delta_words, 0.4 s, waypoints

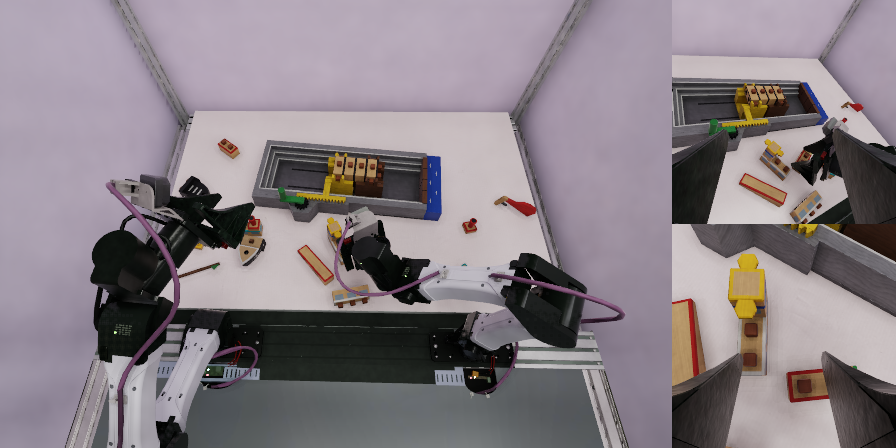R 39 843 406, -36 44 82, 90 -6 43, 65. L -197 539 342, 47 -4 88, 82 -36 -45, 87. Camera 935, -1 88 48, 100 2 0

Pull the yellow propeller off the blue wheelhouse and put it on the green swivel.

R left 27 up 1 away 11 tipaway 3 cw 1 tipleft 4 close 1
